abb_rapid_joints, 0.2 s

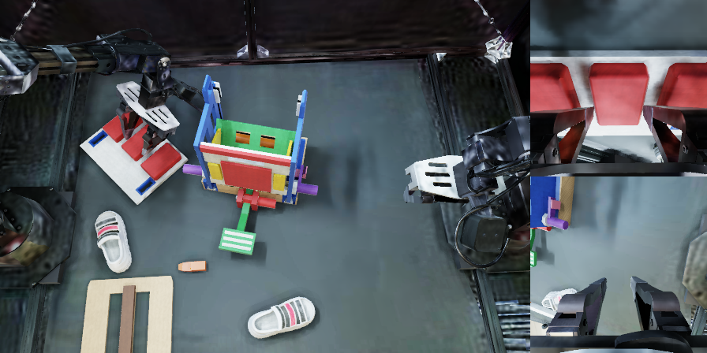R joints 0 -44 49 0 67 -92, 2 -273 183, 0 29 -96, 4 -96 -29, 29. L joints 44 24 16 -1 80 -1, 200 258 30, -35 35 -87, -71 -70 1, 47. Camera -231 -17 837, 39 0 -92, -3 -100 -1
T_ROB_R: MoveAbsJ [-0.2,-44.2,48.6,-0.3,67.2,-91.5], vmax, fine, tool0;
T_ROB_R: g_MoveTo 29.1;
T_ROB_L: MoveAbsJ [44.4,23.8,16.0,-1.1,79.9,-1.2], vmax, fine, tool0;
T_ROB_L: g_MoveTo 47.5;

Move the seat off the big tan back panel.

T_ROB_R: g_MoveTo 29.6;
T_ROB_L: MoveAbsJ [43.5,24.6,15.5,-1.3,79.4,-1.7], vmax, fine, tool0;
T_ROB_L: g_MoveTo 3.1;
